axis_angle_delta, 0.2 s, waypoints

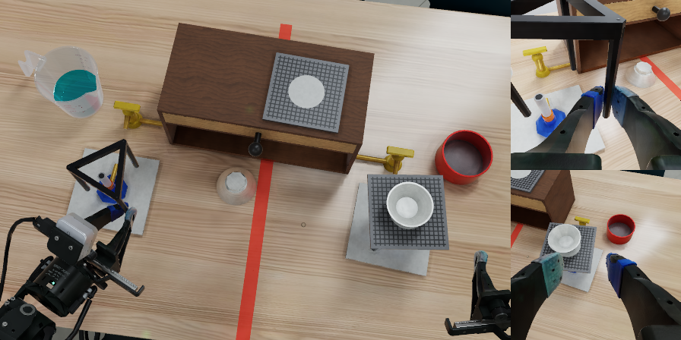R 223 -272 250, 83 22 -50, 25 -97 0, 35. L 241 168 115, 88 -39 -26, -40 -92 1, 7. Camera 66 -31 899, 31 5 -95, 16 -99 0

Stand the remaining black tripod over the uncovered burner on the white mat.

right position: 0.0 0.0 0.0; rotation: 0.87 0.48 0.03 0.1; gripper: 3.6
left position: 1.7 3.8 1.2; rotation: 0.18 -0.08 -0.98 4.5; gripper: 0.0
